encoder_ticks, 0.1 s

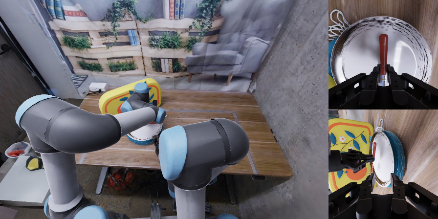R joints -164 -65 150 -234 -79 84, 406 55 138, 76 41 -50, -44 -24 -87, 32. L joints -204 -68 104 -126 -90 64, 580 133 96, 0 0 -100, -100 -3 0, 13. Camera -54 -15 907, 68 3 -73, 5 -100 0
183,1307,3753,-615,1147,3001,32,-278,1276,3230,615,1023,2775,13

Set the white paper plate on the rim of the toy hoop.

183,1307,3753,-615,1147,3001,32,-282,1281,3227,613,1022,2782,0
